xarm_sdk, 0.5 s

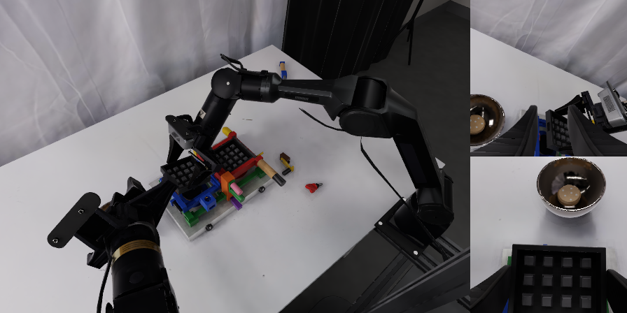R 384 87 136, -5 65 -76, 100 0 -6, 84. L 295 215 290, 91 -23 -36, -2 -86 51, 26. Camera 0 227 697, 49 -37 -79, -60 -80 0
right.set_servo_cartesian([383.6, 87.0, 135.7, -175.4, -40.6, 87.2])
right.set_gripper_position(713)
left.set_servo_cartesian([295.0, 215.1, 289.5, 124.9, -51.6, 47.1])
left.set_gripper_position(224)

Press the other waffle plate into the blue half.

right.set_servo_cartesian([382.2, 85.0, 113.0, -173.7, -40.9, 87.4])
right.set_gripper_position(590)
left.set_servo_cartesian([295.0, 215.3, 289.6, 124.8, -51.7, 47.2])
left.set_gripper_position(216)
